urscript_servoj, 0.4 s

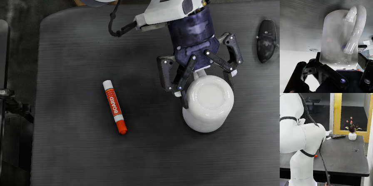R joints 39 35 -23 -113 -54 128 131, 614 24 98, 23 -74 -63, 95 30 0, 87. Camera 468 -200 760, 3 35 -94, 100 -7 1
servoj([0.6860, 0.6055, -0.4084, -1.9639, -0.9363, 2.2343, 2.2921])
rq_move(4)

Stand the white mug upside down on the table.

servoj([0.6809, 0.6394, -0.4031, -1.9211, -0.9142, 2.2127, 2.2928])
rq_move(120)
